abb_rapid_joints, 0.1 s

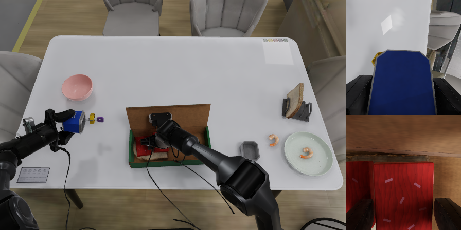R joints 46 119 -92 -6 49 42, 348 30 51, 24 15 -96, 12 -99 -12, 57. L joints 33 92 -51 -79 56 19, 380 328 174, 73 -48 -48, 47 -15 87, 53. Camera -3 -5 896, 49 -1 -87, -1 -100 1
T_ROB_R: MoveAbsJ [45.6,119.0,-91.6,-6.0,49.5,41.8], vmax, fine, tool0;
T_ROB_R: g_MoveTo 57.0;
T_ROB_L: MoveAbsJ [33.1,92.2,-50.7,-78.6,56.4,18.8], vmax, fine, tool0;
T_ROB_L: g_MoveTo 53.4;

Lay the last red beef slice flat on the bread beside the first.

T_ROB_R: MoveAbsJ [45.7,119.9,-91.5,-5.2,49.1,41.6], vmax, fine, tool0;
T_ROB_R: g_MoveTo 69.7;
T_ROB_L: g_MoveTo 46.5;
